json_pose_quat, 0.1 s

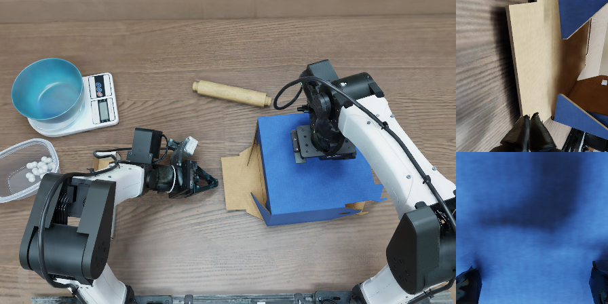R 301 -162 139, -3 1 -100, 6 -100 -1, 69. L 276 62 40, 3 -85 -52, -2 -52 85, 0. Camera 26 22 900, 36 0 -93, -2 -100 -1
{"right": {"position": [0.301, -0.162, 0.139], "rotation": [0.003, -0.999, -0.031, 0.014], "gripper": 0.069}, "left": {"position": [0.276, 0.062, 0.040], "rotation": [0.489, 0.872, 0.000, 0.019], "gripper": 0.000}}

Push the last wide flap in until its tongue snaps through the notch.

{"right": {"position": [0.295, -0.165, 0.129], "rotation": [-0.004, -0.999, -0.031, 0.032], "gripper": 0.070}, "left": {"position": [0.275, 0.061, 0.016], "rotation": [0.463, 0.886, 0.002, 0.012]}}
